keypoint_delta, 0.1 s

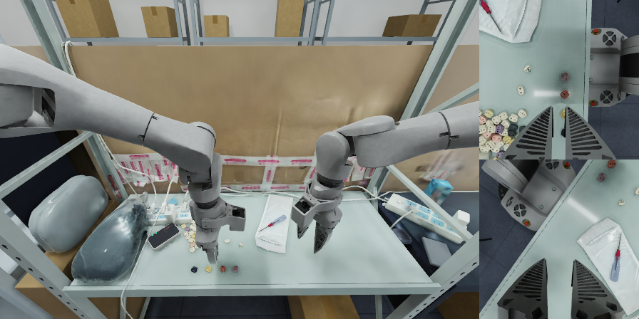R 210 532 358, 0 100 0, -57 0 82, 50. L -78 579 337, 0 100 -1, 0 -1 -100, 22. Base. Camera 629, 0 55 84, 100 0 0

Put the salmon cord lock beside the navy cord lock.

R500500500502500496497500504 L457494523503500505495500495 B500500500
